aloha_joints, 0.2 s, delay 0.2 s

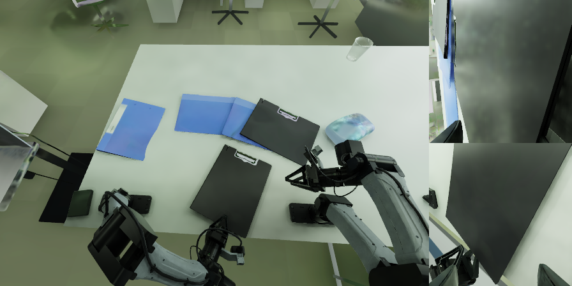R joints -5 45 32 -80 -52 -4, 91 -251 133, 5 78 -62, -3 -62 -79, 50. L joints -120 130 83 -56 -65 -20, -49 -20 41, 84 -37 -41, -41 7 -91, 44. Camera -85 -1 727, 46 4 -89, 5 -100 -2
[-2.088, 2.275, 1.447, -0.971, -1.139, -0.354, 0.45, -0.096, 0.793, 0.563, -1.388, -0.907, -0.069, 0.51]

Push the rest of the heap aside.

[-2.137, 2.229, 1.427, -1.049, -0.970, -0.317, 0.46, -0.096, 0.793, 0.563, -1.388, -0.907, -0.069, 0.51]
